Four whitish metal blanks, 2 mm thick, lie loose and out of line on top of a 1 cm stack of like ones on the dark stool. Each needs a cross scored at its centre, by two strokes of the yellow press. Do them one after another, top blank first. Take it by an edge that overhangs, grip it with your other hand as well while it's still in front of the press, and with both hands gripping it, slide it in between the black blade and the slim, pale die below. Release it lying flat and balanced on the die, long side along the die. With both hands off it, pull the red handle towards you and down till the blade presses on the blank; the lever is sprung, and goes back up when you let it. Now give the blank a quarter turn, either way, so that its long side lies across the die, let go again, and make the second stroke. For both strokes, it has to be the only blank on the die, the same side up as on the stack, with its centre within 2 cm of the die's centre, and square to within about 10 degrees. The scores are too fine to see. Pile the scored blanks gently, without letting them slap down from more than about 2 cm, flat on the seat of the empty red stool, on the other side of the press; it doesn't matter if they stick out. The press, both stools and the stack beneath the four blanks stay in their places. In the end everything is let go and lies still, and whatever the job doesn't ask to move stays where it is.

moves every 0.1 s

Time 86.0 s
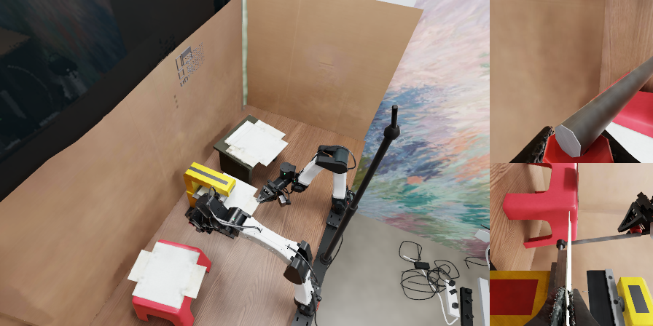C552 R517794420426500433500400500002 L451759382433564536558577471029

R505499500501492500499
R505499498501493500499
R505500497500494501499
R506500496500495501499
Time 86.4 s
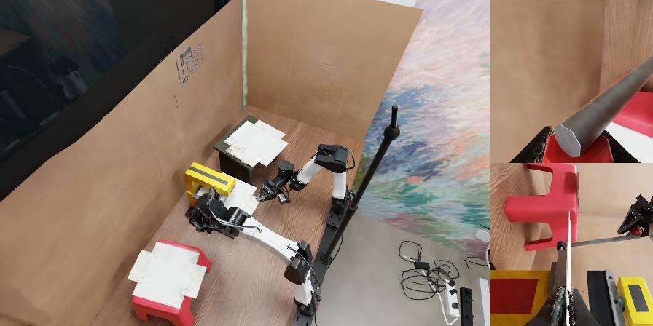C552 R517794422428500430500400500002 L451759382433564536558577471029

R506500495500496501499
R506499495500496500499
R506499495500496500499
R506499495500496500499
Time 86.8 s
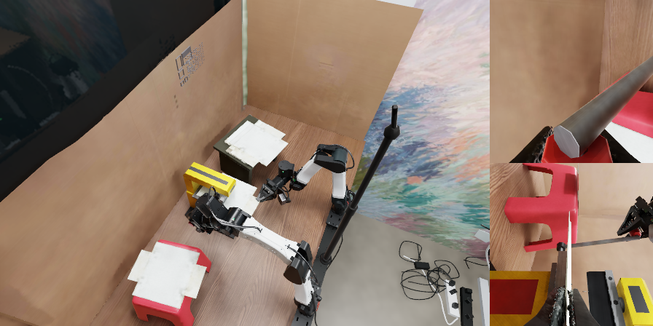C552 R517794421429500430500400500002 L451759382433564536558576471029

R505499495500497500499
R503499497
R502499498
R502499499
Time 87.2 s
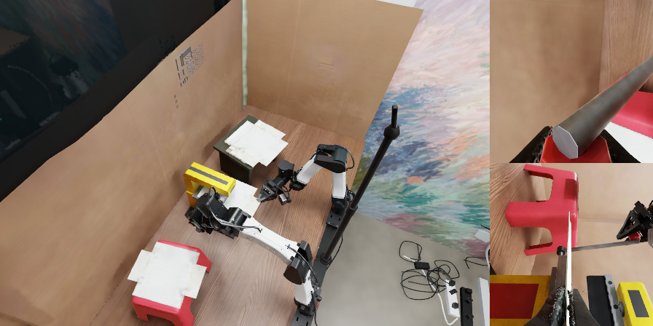C552 R518794421431500428500400500002 L451759382433564536558576471029

R502499499
R501499499
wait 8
R499500500500500500540
R499500500500500500540
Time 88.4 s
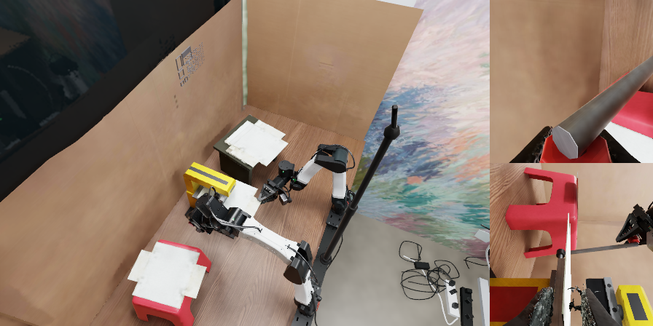C552 R519794420432500427500400500029 L451759382433564536558576471029

R499500501500501500535
R498501503500502500514
R505502509500501500506 L506501496
R511502515 L512503493500500502500
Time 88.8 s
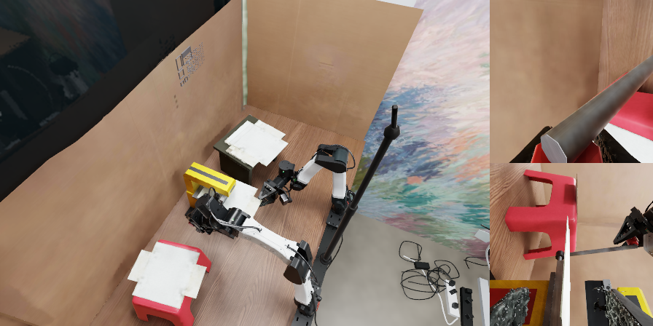C552 R519794420432500427500400500053 L450761382433565536558576471029

R517502519500502500500 L525503487501500504500
R518501521500503500500 L538503480502500504500
R514500515 L533501483501500503500
R508501510500506500500 L531505484501499504500
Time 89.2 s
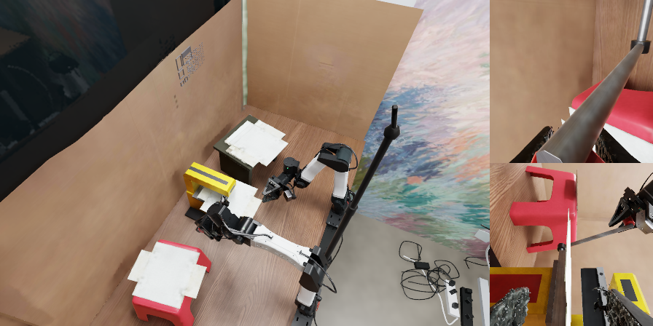C552 R524794425430500428500400500053 L459764377430561538555579473029

R503501508500511500500 L531509484502499505500
R500501510500514500500 L535515483501499504500
R497501509500518500500 L535518484501500503500
R496501507500521499500 L534520484501500504500
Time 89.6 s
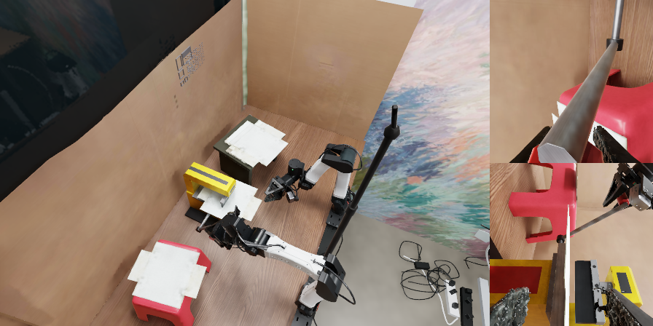C552 R527794425423500436501400499053 L469770372427556540551583475029

R495502505499521499500 L531519486501499504500
R494501507499521499500 L529521487501499504500
R494504508498521499500 L527522487501499505500
R496503507498521499500 L529527487501499505500
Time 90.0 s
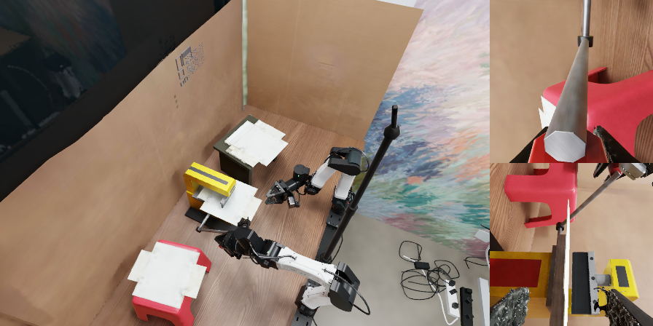C552 R527794423415499448502400498053 L477779367425552540547586478029

R495503509498517498500 L522518491501499503500
R496502511498519499500 L520520493501500503500
R497502511498520499500 L518523494502500505500
R499504510497520498500 L520529493501500503500
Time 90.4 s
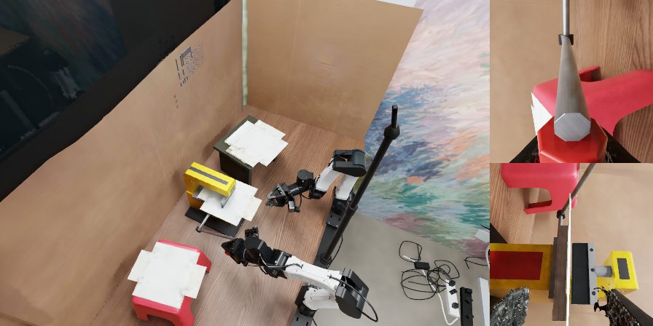C552 R527794421409499459501400498053 L483788363422547541543588480029

R499502513498522499500 L518534495500500502500
R500503514498523499500 L515533497
R499504515498519499500 L512524498
R498503516498515499500 L511523499
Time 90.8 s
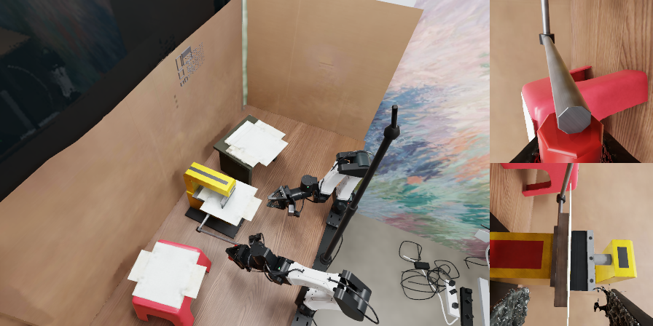C552 R528794421404499473501400498053 L486795362420542542538591482029

R498502514498511499500 L512530498
R499502509498508499500 L513537498498501496500
R500503507498507499500 L514543497496501494500
R500504506498506499500 L515546496495500491500
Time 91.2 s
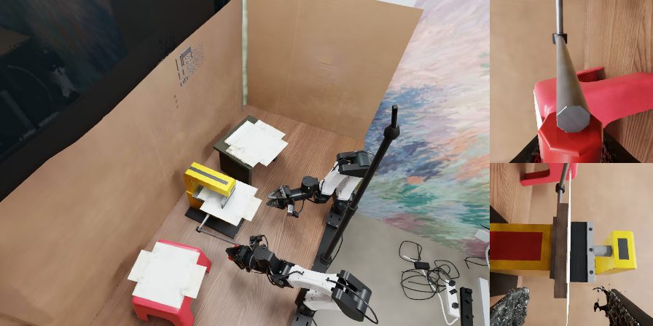C552 R528794422402499478501400498053 L486794362416533544530595487029

R500503507498505499500 L515545496493500489500
R499503507498505499500 L515547496493500488500
R499503506498504498500 L516550496493501488500
R499503505498504498500 L516553495493501487500
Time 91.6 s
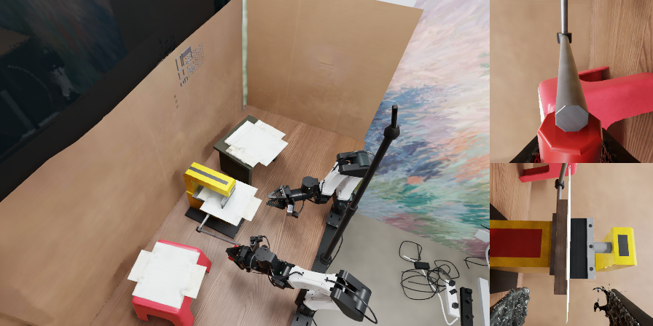C552 R528794423402499481501400499053 L486794362415529544527596489029

R500503504499503499500 L517556495492501486500
R500503503 L518559495492501485500
R500503502 L518560495491501484500
R499502501 L518558495491501483500
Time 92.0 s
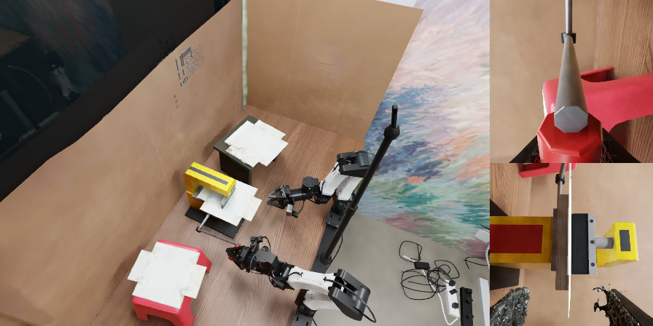C552 R528794424401499483501400500053 L485794362414526544524597490029

R499502500 L518558495491501483500
L518558495491501483500
L518558495491501483500
L518558495491501482500
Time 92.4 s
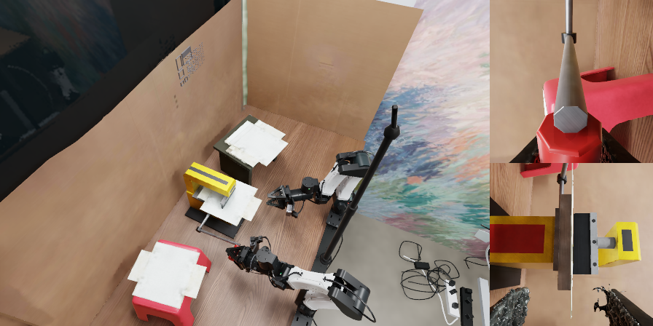C552 R528795424401500483500400500053 L485794362414526544524597490029

L518558495491501482500
L518558495491501482500
L518558495491501482500
L516549496491501482500
L514541497491501482500
L512528498491501482500
L509514500492501484500
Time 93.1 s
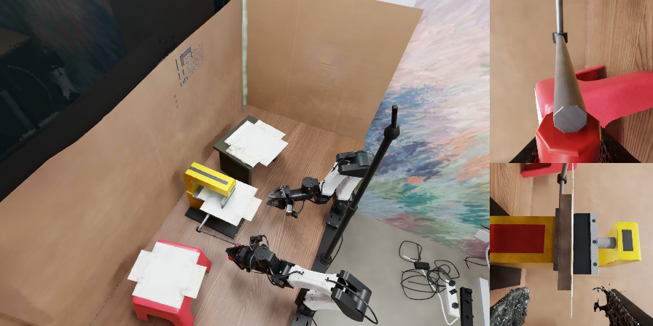C552 R528795424401500483500400500053 L486794362417535543531594485029

L507507501494501488500
L503497503497501491500
L500484504498501493500
L495472507499501495500
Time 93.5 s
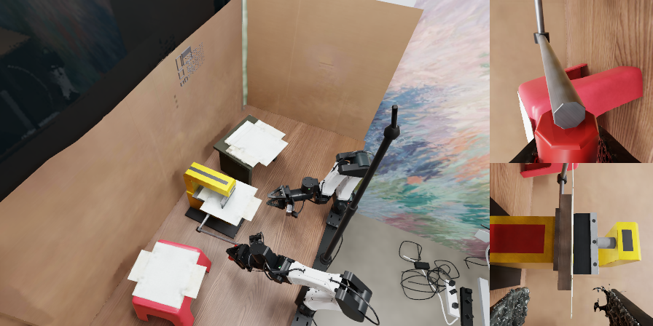C552 R528795424401500483500400500053 L487794362422548540542588478029

L490462511501501497500
R495499498 L482454515502501498500
R489499497 L479452517502501498500
R486497496 L478455516502501498500
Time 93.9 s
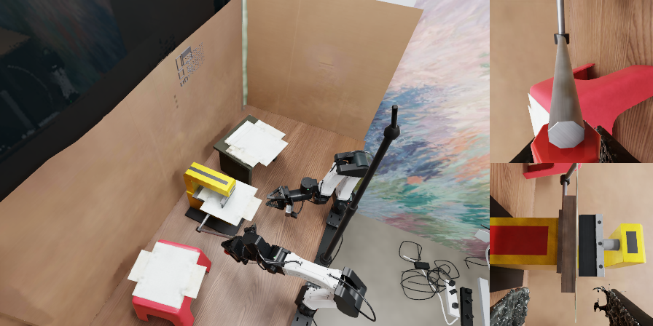C552 R527796424402501482499400500053 L481783365424553538547585475029

R481494495 L476458516502501497500
R478494495500500502500 L474460517501501497500
R478496496 L476465516
R481496497 L475466516502501498500
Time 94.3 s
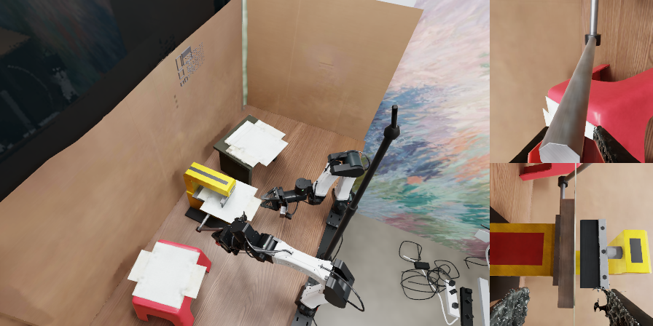C552 R520796422402500481500400500053 L473774370426557537550582473029

R483496497 L473467516501501496500
R488495498 L479472514
R493497499 L477474514502500499500
R496498499 L475475515501500497500
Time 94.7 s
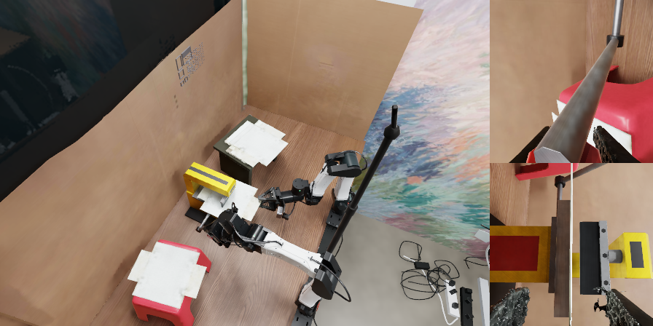C552 R517795421402499482501400500053 L465767374429561536554579472029

R497499499 L472474517
R496498500500500500480 L473477516501501498500
R496498500500500500480 L477481514
R497499500500500500491 L479483513502501498500
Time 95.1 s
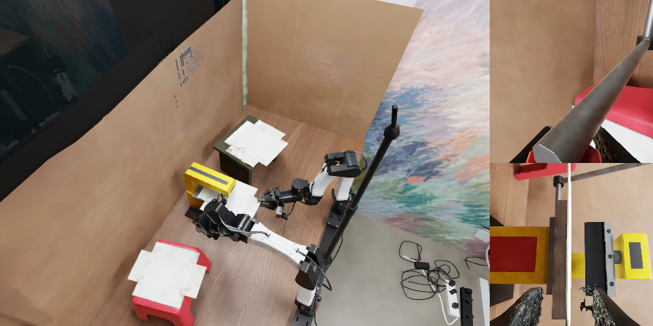C552 R517794421402499482501400500034 L456763379431564535556577471029

L487486509
R500501500500500499466 L489488508
R500501500500500499466 L490488508501500499500
R500499500500500500489 L491489507
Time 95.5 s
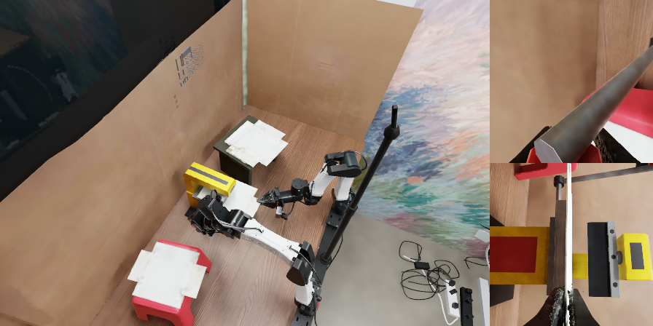C552 R516794421402499482501400500002 L451761381433565535558576470029

R502497500 L494490505
R502494500 L498491503
R503491500 L500492502
R503490500501500502499 L500492502
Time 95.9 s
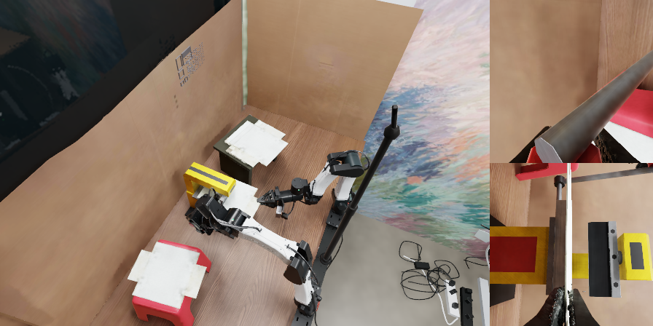C552 R516794421402501482499400500002 L450761381433565535558576470029

R504488500 L500492502
R503489500 L501493502
R503489500501500503499 L500496502
R502490500501500503499 L500497502
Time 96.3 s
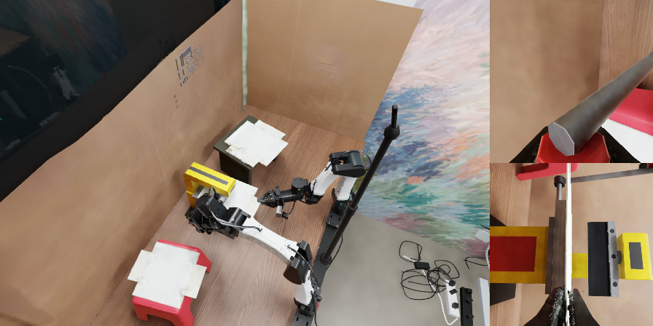C552 R517793421402502482498400500002 L450759381433565535558576471029

R502490500501500503499 L500498502
R502490500501500503499
R502490500501500503499
R502491500501500503499
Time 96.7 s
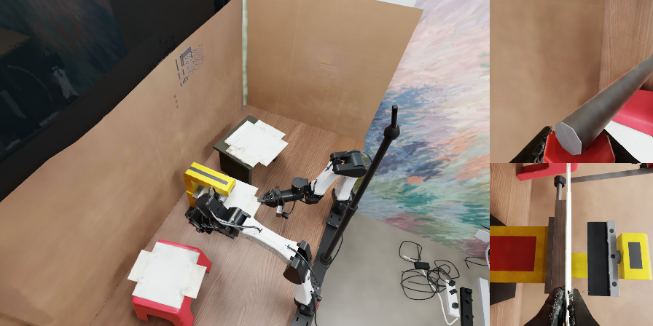C552 R517793421402502482498400500002 L450759382433565536558576471029

R502492500501500503499
R502492500501500503499
R501493500501500503499
R501494500
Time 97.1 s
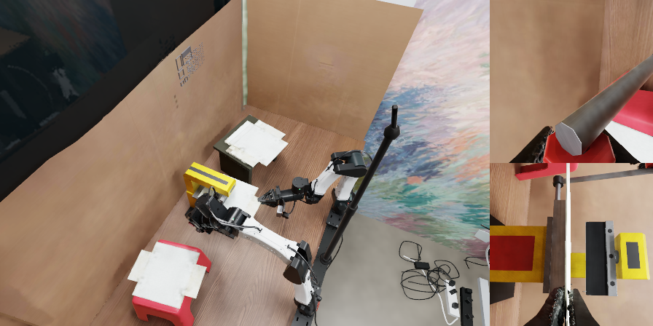C552 R517793421402501482499400500002 L450759382433565536558576471029

R500495500
R500495500
R500495500
R500497500
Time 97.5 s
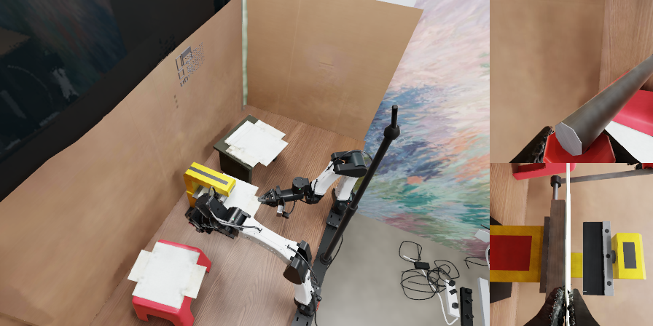C552 R517792421402500482500400499002 L450759382433565536558576471029

hold
hold
hold
hold
R506500493
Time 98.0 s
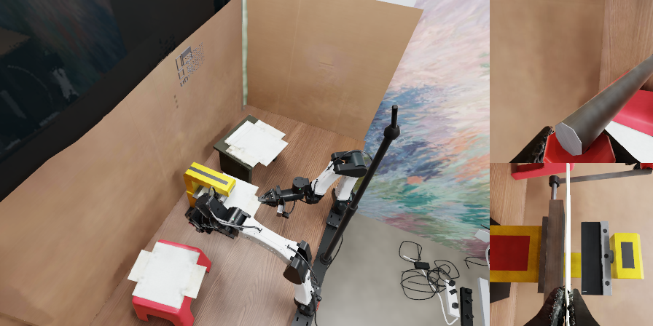C552 R517791421402500482500400499002 L450759382433565536558576471029

R512501487
R519501477499498500499
R522501472499497500499
R520501475499498500499
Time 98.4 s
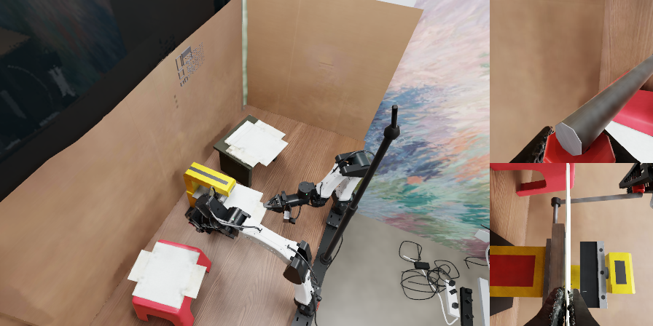C552 R524791412403499476501400499002 L450759382433565536558576471029

R518500474499498500499
R517501473499499499499
R518501469499498499499
R511503482
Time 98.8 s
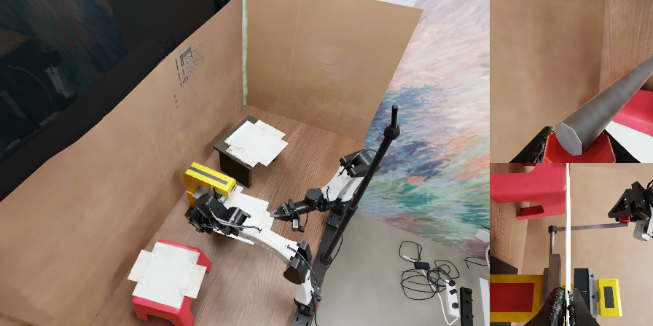C552 R531790399405497469503400500002 L450759382433565536558576471029

R508504482500500497499
R507504478500500497499
R509500467500498498499
R505498475
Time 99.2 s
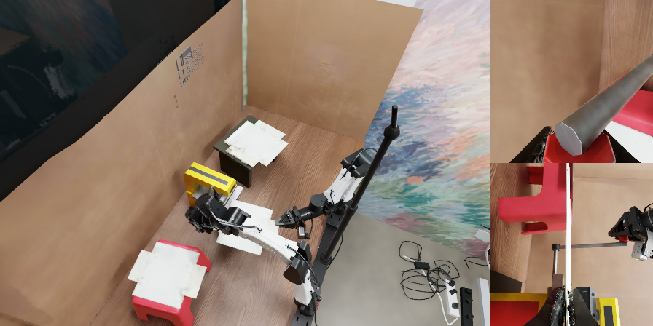C552 R535791390407499465501400499002 L450759382433565536558576471029

R498494474499499499499
R492489471499500500499
R491487461499498500499
R491491468
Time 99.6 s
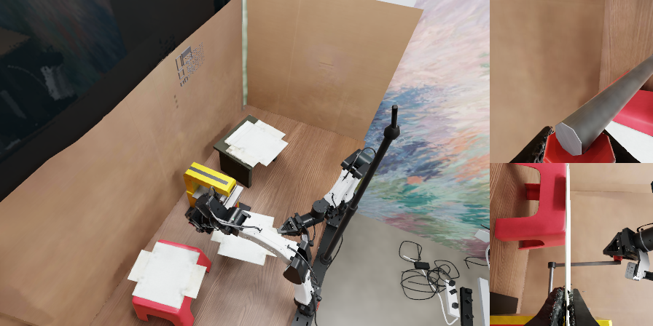C552 R536787379408498461502400499002 L450759382433565536558576471029

R487493469500498499499
R481493468500499498499
R478490461500498498499
R483491469
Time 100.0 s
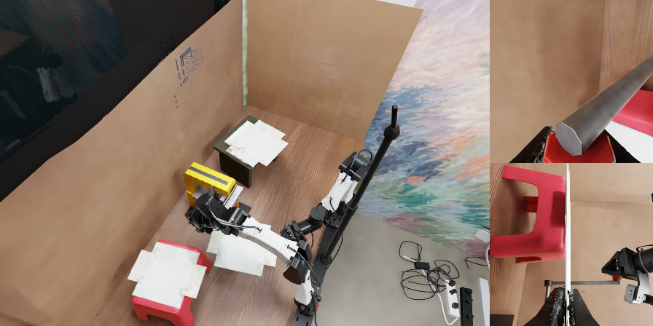C552 R532785369409499458502400499002 L450759382433565536558576471029

R479489471499498500499
R473489471
R467489467
R475492475
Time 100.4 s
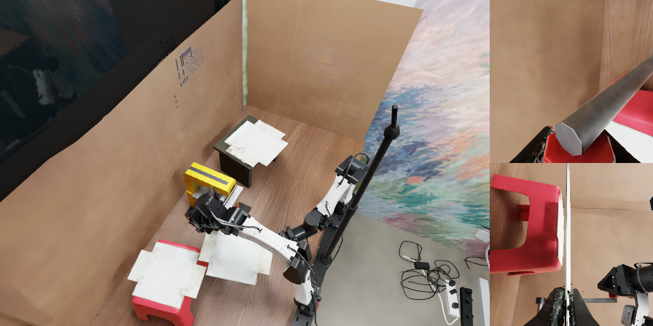C552 R525781360410498457502400499002 L450759382433565536558576471029

R472491478
R467492478
R459491476
R468493483
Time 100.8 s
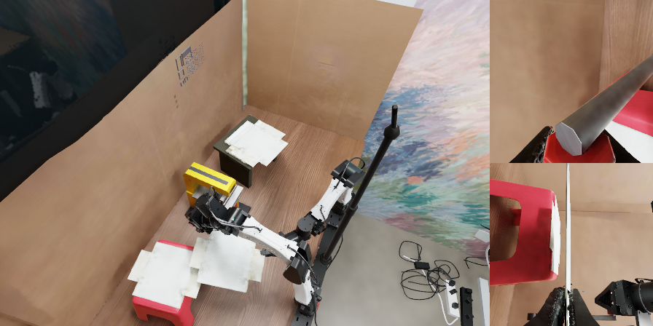C552 R516777354410499457502400499002 L450759382433565536558576471029

R465495488499501499499
R460496489
R453497487500501499499
R464498490
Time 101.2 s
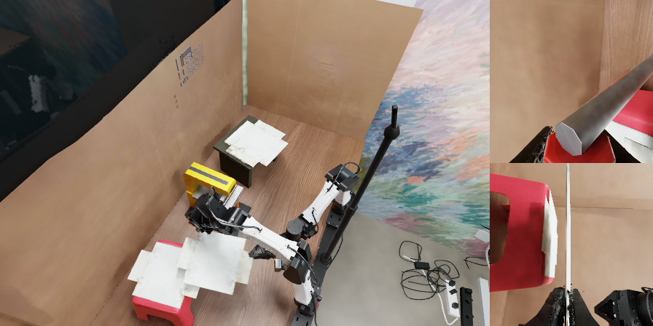C552 R506776352409499460502400499002 L450759382433565536558576471029

R464499492499501499499
R460500494499502499499
R452501495499502499499
R462502498
